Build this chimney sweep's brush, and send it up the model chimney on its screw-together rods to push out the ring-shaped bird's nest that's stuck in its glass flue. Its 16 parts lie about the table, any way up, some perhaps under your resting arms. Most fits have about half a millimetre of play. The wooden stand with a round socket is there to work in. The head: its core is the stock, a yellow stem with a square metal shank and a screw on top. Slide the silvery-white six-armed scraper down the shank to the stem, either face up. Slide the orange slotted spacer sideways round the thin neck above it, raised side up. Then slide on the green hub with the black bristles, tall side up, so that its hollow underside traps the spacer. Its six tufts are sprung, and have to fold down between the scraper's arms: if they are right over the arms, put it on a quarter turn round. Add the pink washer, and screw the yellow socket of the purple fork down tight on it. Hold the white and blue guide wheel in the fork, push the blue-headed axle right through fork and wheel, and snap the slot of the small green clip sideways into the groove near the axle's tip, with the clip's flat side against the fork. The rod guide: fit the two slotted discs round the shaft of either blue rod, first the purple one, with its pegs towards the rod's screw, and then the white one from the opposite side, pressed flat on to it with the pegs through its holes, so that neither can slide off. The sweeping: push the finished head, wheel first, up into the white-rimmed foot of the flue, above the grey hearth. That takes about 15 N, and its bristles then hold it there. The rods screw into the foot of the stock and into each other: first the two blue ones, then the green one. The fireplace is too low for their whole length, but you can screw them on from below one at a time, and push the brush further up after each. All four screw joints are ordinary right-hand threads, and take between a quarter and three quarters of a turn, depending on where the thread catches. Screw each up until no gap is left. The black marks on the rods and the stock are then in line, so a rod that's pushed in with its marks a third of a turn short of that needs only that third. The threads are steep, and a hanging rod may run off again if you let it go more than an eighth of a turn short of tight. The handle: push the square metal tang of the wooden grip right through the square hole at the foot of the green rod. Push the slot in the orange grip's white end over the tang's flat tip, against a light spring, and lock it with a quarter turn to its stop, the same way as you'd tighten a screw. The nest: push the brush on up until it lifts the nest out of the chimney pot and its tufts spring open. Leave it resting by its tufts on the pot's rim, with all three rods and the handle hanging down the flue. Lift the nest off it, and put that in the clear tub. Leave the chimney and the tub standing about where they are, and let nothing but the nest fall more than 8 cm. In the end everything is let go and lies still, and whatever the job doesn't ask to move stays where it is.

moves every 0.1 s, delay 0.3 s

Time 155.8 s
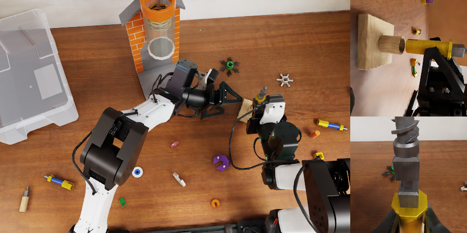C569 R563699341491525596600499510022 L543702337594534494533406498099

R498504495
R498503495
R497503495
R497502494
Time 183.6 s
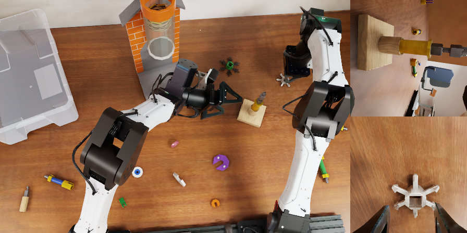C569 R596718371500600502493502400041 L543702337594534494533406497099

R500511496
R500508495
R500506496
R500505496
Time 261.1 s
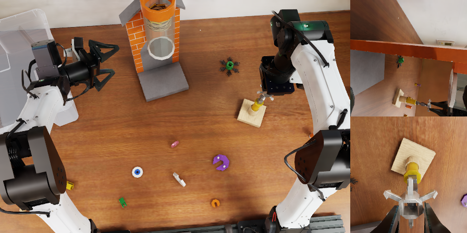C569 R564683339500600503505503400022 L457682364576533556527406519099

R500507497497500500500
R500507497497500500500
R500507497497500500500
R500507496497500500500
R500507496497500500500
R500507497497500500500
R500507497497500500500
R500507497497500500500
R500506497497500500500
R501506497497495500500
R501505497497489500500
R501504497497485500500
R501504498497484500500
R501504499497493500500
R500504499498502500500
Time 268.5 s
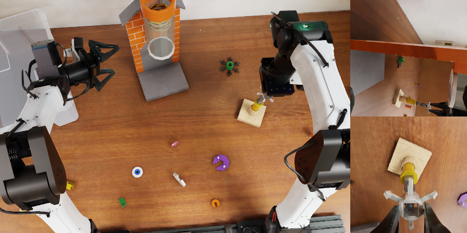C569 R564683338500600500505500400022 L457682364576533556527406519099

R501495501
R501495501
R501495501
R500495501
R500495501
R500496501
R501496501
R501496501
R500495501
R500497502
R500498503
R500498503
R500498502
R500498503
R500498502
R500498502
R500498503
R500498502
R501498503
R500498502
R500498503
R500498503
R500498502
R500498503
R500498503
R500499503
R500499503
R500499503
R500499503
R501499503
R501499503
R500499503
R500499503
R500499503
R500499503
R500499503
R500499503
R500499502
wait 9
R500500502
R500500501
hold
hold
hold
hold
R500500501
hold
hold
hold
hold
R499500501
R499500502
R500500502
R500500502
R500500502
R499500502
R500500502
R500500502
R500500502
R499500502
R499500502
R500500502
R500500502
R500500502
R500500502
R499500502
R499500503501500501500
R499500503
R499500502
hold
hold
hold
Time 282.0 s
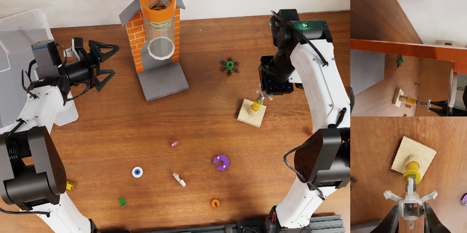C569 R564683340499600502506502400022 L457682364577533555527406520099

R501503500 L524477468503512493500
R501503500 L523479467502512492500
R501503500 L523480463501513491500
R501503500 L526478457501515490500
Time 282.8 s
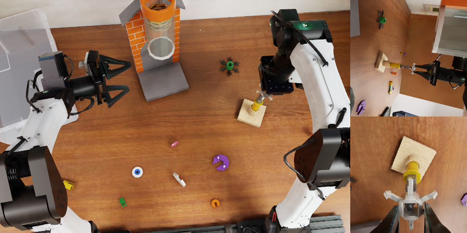C569 R564683340499600502506502400022 L470674345591521537516403518099

R501503500 L519482465501512491500
R501503500 L525492477499511494500
R501503500 L534504486496511495500
R501503500 L536510489492511496500
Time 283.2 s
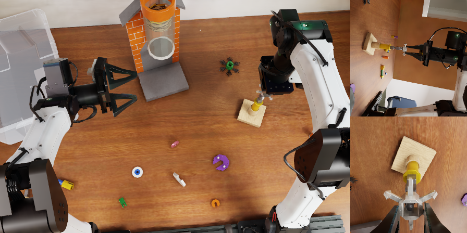C569 R564683340499600502506502400022 L476670335595514526509402516099

R501503500 L535519494485509498500
R501503500 L534528502484506500500
R501503500 L536530508487504502500
R502503500 L525522507488502502500
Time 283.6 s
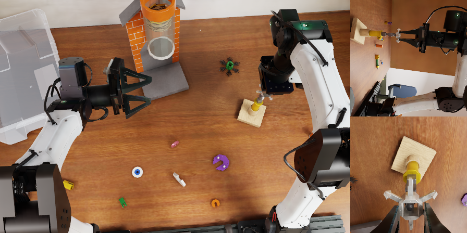C569 R564683340499600502506502400022 L486669332598510516508401513099

R502503500 L525523508488500502500
R501503500 L529521510491500502500
R501503500 L536526509488501503500
R501503500 L527523506487500503500
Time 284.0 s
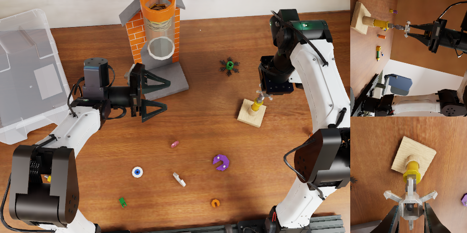C569 R564683340499600502506502400022 L496676333599511508509403522099

R501503500 L527520508490499503500
R501503500 L531516509493499502500
R501503500 L538520508492500502500
R501503500 L529518506491499502500
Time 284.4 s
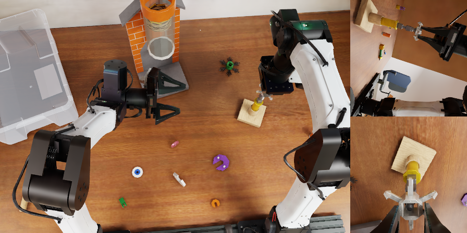C569 R564683340499600502506502400022 L506683333599513504512405530099

R501503500 L529516506492499502500
R501503500 L533514506495499501500
R502503500 L541517504495500500500
R502503500 L530515503495500501500
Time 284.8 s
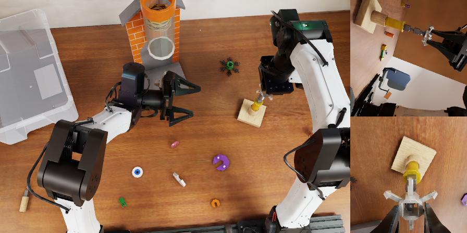C569 R564683340499600502506502400022 L516689334599515501513407534099

R501503500 L529506507502501500500
R501503500 L530495512511501498500
R501503500 L526493512512501498500
R501503500 L525494509514502498500
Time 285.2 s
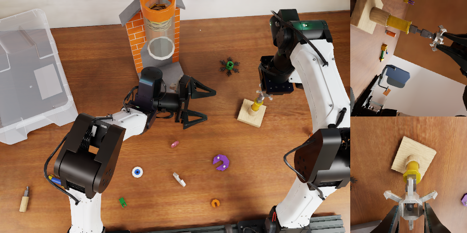C569 R564683340499600502506502400022 L527693333599514498514408536099

R501503500 L524492511518503497500
R501503500 L525490511521503496500
R501503500 L524490508520503496500
R501503500 L520493507517502497500
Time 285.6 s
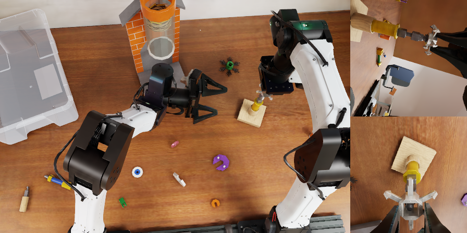C569 R564683340499600502506502400022 L535689336599511496512403522099

R502503500 L516495507514501498500
R502503500 L511498506510500499500
R501503500 L508501505506500499500
R501503500 L506503505503499500500
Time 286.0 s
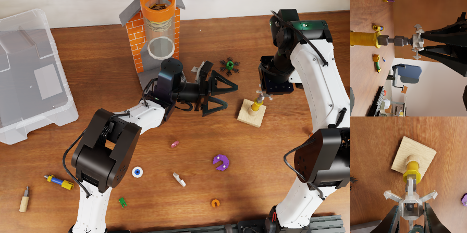C569 R564683340499600502506502400022 L540686337599509493509401506099

R501503500 L505504505
R501503500 L505503504
R501503500 L505503504
R501503500 L505503504
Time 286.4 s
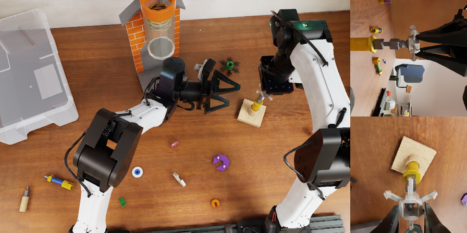C569 R564683340499600502506502400022 L542685337599508493508400501099

R501503500 L505503504
R502503500 L505502504
R502503500 L504502504
R501503500 L503501503
R501503500 L502501503
R501503500 L502501502
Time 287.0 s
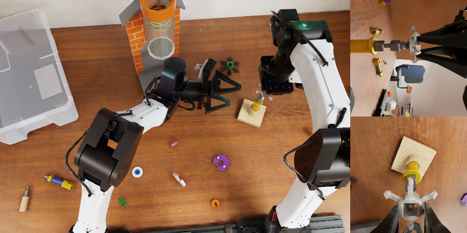C569 R564683340499600502506502400022 L542685337599508493508400500099

R501503500 L502501502
R501503500 L502501502
R501503500 L501501502
R501503500 L501501502
R501503500 L501501502
R501503500 L502501501
R502503500 L502501502
R502503500 L501501501
R501503500
R501503500
R501499499501500499500
R501494499502500500500
R501495499
R501495499
R500495499502500497500
R499495498501500494500
R500495498501501492500
R500495498501501490500
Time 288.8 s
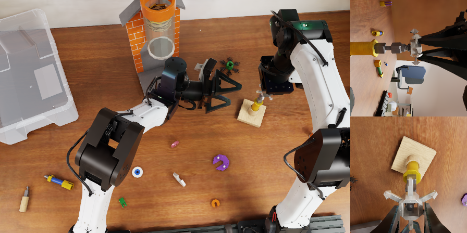C569 R564683340499600502506502400022 L543686338599509494509400500099

R500495498501502490500
R499495497500502490500
R501493497501503493500
R502489499503503495500
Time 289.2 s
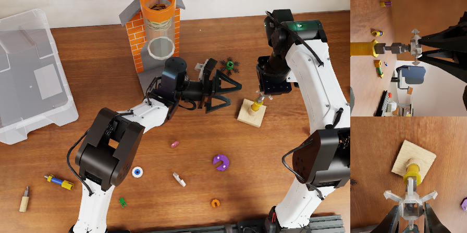C569 R564683340505600502508502400022 L543686338599509494508400499099

R503487499503503497500
R502487498503502498500
R501487498503502498500
R501488498503502498500
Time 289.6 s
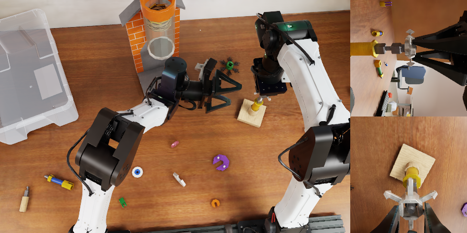C569 R563685340511599501507500400022 L543686338599508494508400499099

R501487498503502498500
R501487498503502498500
R501488499503502498500
R501488499503502498500
R501487498503502498500
R501488498503502498500
R501488498503502499500
R501483499505502499500
R501479500506502499500
R501479499506502499500
R501479500506502499500
R501480499506502499500
R501480499506502499500
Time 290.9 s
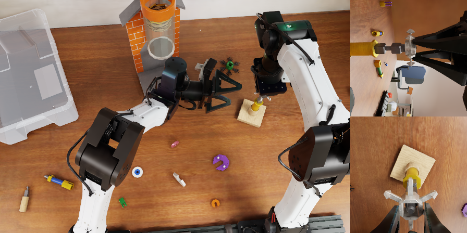C569 R563685340512599501507500400022 L543686338599508494508400499099

R501483498504502499500
R501486497503502499500
R501489498503502499500
R501489498503502499500
R501489497502502499500
R501489497
R501489497502502499500
R501489498503502499500
R501489498503502499500
R501489497502502499500
R501489497
R501489498503502499500
R501489498503502499500
R501489497502502499500
R501489497
R501489497503502499500
R501489498503502499500
R501489497502502499500
R501483496504502499500
R501477496506502499500
R501478496506502499500
R501478497506502499500
R501478497506502499500
R501478497506502499500
R501481497505502499500
R501484497504502499500
R501488498503501499500
R500491498
R500491498
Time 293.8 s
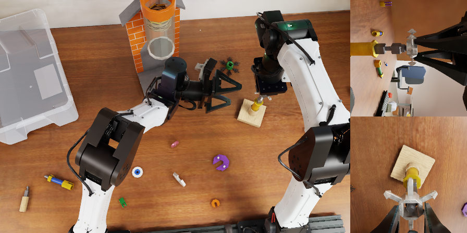C569 R563684340512599501507500400022 L543686338599508494508400499099

R501491498
R501491497
R501490497
R501491497
R501491497
R501491497
R501491497
R501490497
R501491497
R501491497
R501491497
R501491497
R500495498501501500500
R499500499500502500500
hold
R499502499
R499503498
R499505498
R499507498
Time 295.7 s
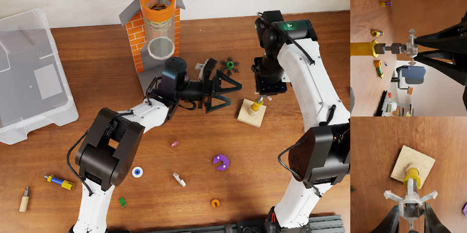C569 R563684340512599501505501400022 L543686338599508494508400499099

R499508498
R499508497
R499507498
R500507498
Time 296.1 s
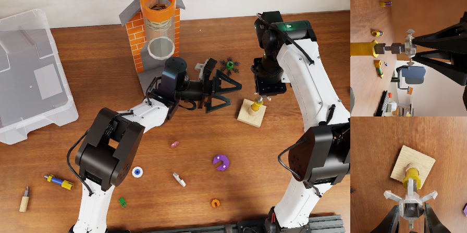C569 R563685340512599501505500400022 L543686338599508494508400499099

R500506498
R500507497
R500505498
R500502498
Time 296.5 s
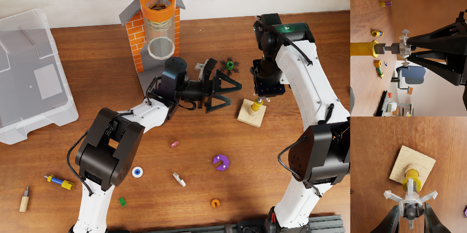C569 R563687340512599501505500400022 L543686338599508494508400499099

R500500498
R499500498
R500500498
R500501498
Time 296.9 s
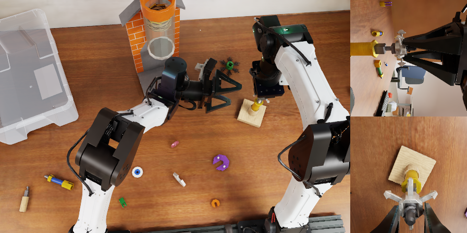C569 R563688340512599500505500400022 L543686338599508494508400499099

R500500498
R500500498
R500500498
R500500498
R500500498
R500500498
R500499498
R500498498
R500498498
R500499499
R500499499
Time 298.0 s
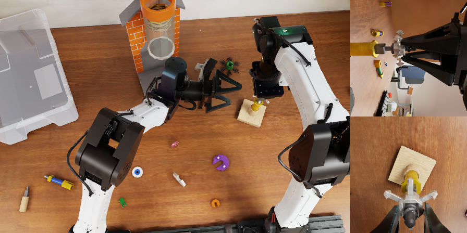C569 R563689340512599501505500400022 L543686338599508494508400499099

hold
hold
R499503499
R499507499
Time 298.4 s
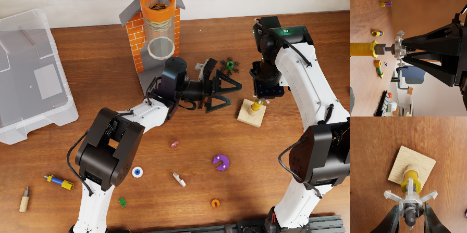C569 R563689339512599501505500400022 L543686338599508494508400499099

R499509499
R500510499
R500509499
R500509499
R500506499
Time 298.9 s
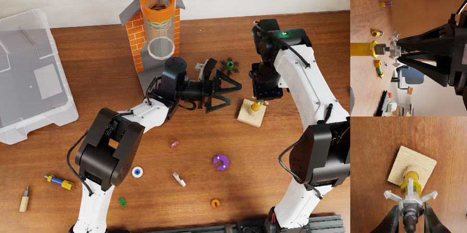C569 R563691339512599501505501400022 L543686338599508494508400499099

R500506499
R500506499
R500506499
R500506499
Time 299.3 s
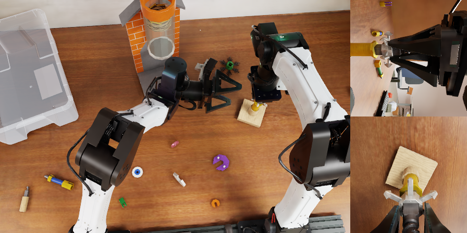C569 R563694339512599501505500400022 L543686338599508494508400499099

R500507499
R500506499
R500503499
hold
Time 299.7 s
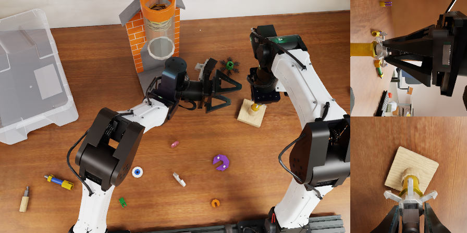C569 R563696339512599501505500400022 L543686338599508494508400499099

hold
R499502499
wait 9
R500502500499497500500 L503503494497500503460
R500501499499495500500 L506506488493500505460
R500501499499490500500 L508509477489499510463
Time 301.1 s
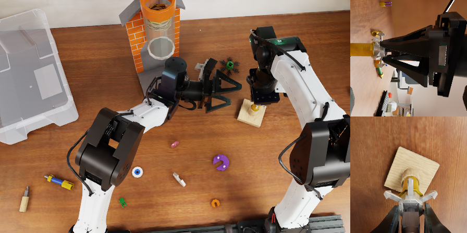C569 R563696339513599501505501400022 L543686338599508494508400499099

R500501499499485500500 L508509469487498513481
R500501499499480500500 L504506463488498515492
R500501499499477500500 L501501461491498515500
R500501499499482500500 L498496474497497510500
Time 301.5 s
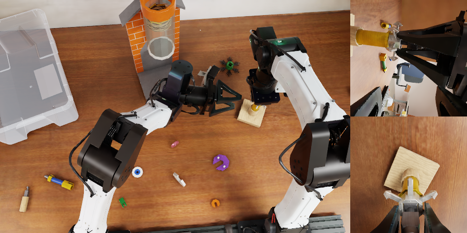C569 R563696339512599502508501400022 L545692333598517491518402513046

R500501499499482500500 L494500474497498510500
R500501499498481500500 L490506469493498513500
R500501499498483500500 L491505471494499512500
R501501500499482500500 L491503468496500512500
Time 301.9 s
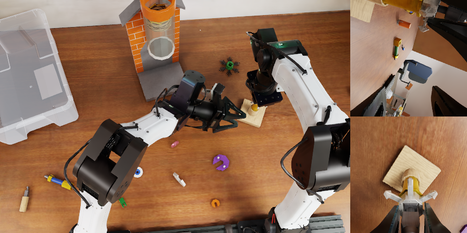C569 R563696339512599505524502403022 L547695322594530488533409526042

R501501499499481500500 L487504465495500513500
R501501499499483500500 L486503468496500512500
R501501499498481500500 L487504467496501513500
R501501499498480500500 L486506464495502516500
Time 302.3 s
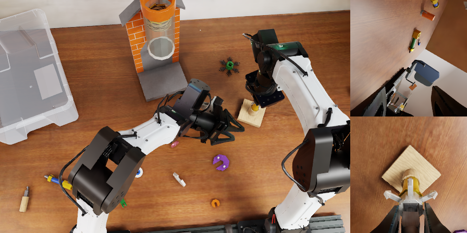C569 R563696339512599506539501408022 L546700312589543483546419536042

R501501499499483500500 L489504471497501512500
R501501499499482501500 L493502474498502513500
R501501499498480501500 L493503472495502517500
R500501499498477501500 L495500469495504519500
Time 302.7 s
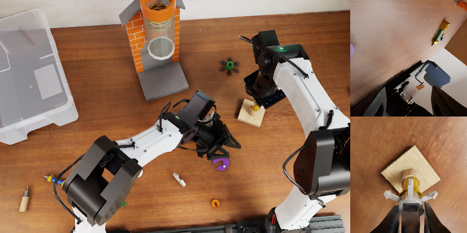C569 R563696339511599508553501415022 L543704301580555476560431541042

R501501499498476501500 L500494474498505518500
R501501499499476501500 L497494476499505519500
R501501499499478501500 L493497475499505520500
R502501499498481502500 L489500474499505521500
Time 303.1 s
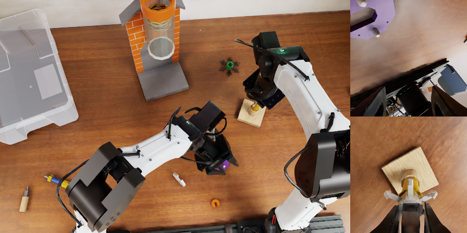C569 R563696339511599510567500426022 L540707289565568466575451544042

R502501500498485502500 L486501473499506522500
R502501500498490502500 L483500475499506522500
R501501500499493502500 L483499478500506521500
R501501500499496503500 L488500488501504514500
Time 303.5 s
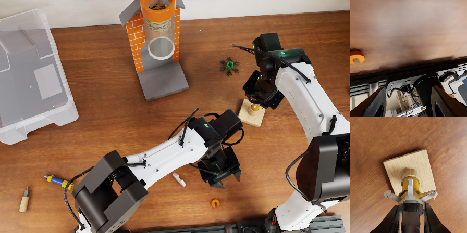C569 R563696339509599511580499441022 L538705278545579458588471539042

R501501500499497503500 L491508493502502511500
R502501500499498503500 L490514494501501510500
R502501500499498502500 L489516493500501510500
R502501500 L489514493500501509500
